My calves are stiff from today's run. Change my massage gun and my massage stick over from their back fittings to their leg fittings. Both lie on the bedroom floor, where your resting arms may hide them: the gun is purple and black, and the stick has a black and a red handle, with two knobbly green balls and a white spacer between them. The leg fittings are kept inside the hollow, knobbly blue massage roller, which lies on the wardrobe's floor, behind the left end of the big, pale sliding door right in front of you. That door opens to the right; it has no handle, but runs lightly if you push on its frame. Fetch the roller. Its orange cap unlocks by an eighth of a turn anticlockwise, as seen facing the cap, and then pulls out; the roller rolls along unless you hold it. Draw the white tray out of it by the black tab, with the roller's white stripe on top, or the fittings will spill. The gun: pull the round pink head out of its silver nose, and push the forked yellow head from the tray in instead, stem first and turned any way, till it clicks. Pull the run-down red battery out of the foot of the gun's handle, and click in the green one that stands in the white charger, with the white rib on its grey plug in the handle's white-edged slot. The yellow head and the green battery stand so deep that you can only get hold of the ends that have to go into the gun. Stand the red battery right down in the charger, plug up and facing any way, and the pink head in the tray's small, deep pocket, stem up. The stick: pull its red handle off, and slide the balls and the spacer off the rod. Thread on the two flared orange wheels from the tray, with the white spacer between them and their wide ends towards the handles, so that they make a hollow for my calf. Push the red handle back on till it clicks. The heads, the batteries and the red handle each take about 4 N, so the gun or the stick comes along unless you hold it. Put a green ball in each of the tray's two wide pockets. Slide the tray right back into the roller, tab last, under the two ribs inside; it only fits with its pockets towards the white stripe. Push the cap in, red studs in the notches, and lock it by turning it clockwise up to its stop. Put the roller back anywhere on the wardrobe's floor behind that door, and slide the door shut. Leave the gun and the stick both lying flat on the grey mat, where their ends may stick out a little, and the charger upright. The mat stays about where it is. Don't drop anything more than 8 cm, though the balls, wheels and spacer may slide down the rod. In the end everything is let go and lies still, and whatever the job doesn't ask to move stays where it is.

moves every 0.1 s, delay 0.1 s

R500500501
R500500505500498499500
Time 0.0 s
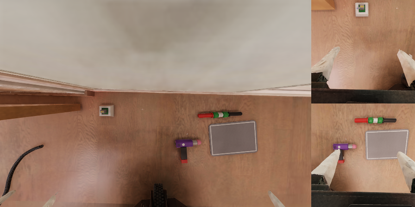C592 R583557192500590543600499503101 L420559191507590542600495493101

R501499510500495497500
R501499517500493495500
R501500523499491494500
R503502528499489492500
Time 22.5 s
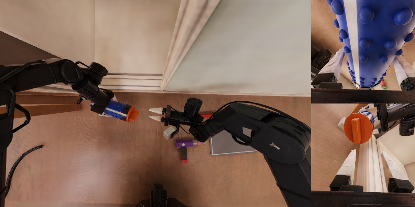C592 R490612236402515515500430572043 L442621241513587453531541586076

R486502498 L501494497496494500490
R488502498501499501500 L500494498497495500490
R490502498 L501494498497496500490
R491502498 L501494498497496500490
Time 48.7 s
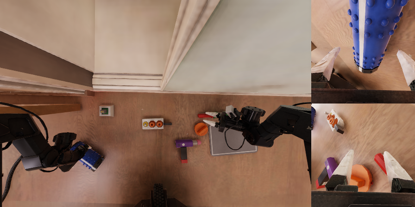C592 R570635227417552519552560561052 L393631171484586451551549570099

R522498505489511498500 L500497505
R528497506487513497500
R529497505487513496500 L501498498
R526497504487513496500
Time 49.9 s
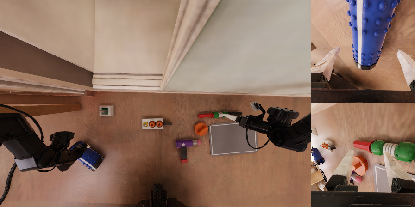C592 R595632230435571525572569491052 L393629173484587453551548571099

R521498503489515498500
R520498502489515498500
R520498501489515497500
R519498502489515497500
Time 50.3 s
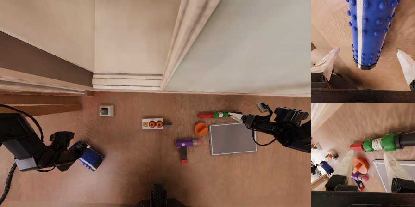C592 R604632229443578525568562460052 L393629173484587453551548571099

R518498502489515498500
R518499502490515498500
R518500501490515497500
R517500501490515497500
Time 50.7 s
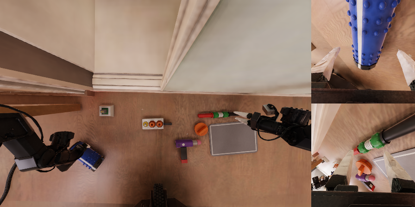C592 R610632229450584523558552437052 L393629173484587453551548571099

R517499501489515498500
R516499501490515498500
R516500501490516497500
R515501501490515497500
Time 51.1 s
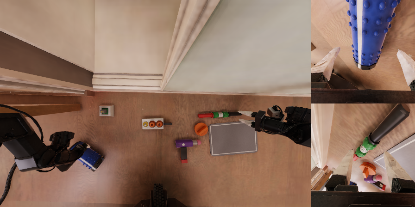C592 R616632229458588520542539418052 L393629173484587453551548571099

R514500501490515498500
R514500501490516498500
R514500501490516497500
R511502501491514497500
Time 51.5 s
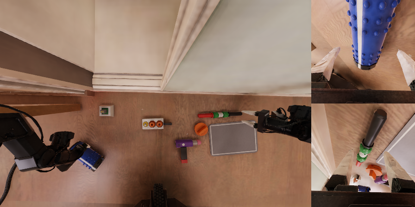C592 R621633228464592515523524406052 L393629173484587453551548571099

R508504502492512498500
R504507502495507499500
R501507502498503499500
R499507502499502500500
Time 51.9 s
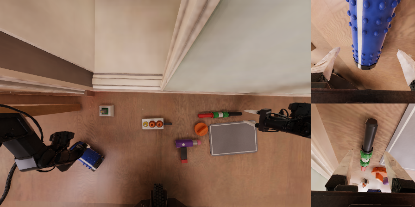C592 R624634229469594511510515402052 L393629173484587453551548571099

R498508500
R499508500499501500500
R499508500498502500500
R499506501
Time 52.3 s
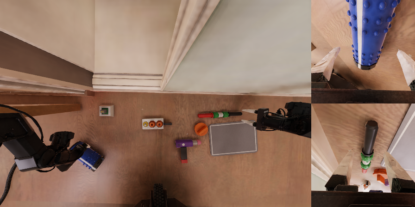C592 R624636229469595511507514401052 L393629173484587453551548571099

R499503500
hold
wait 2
R497510499
R494518499500502500500
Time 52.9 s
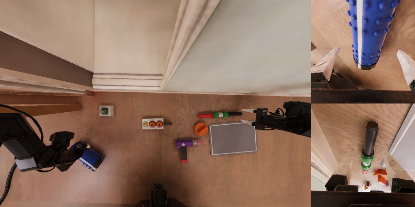C592 R624638229470595510506513401052 L393629173484587453551548571099

R491524499
R491525499
R492524501
R492524502
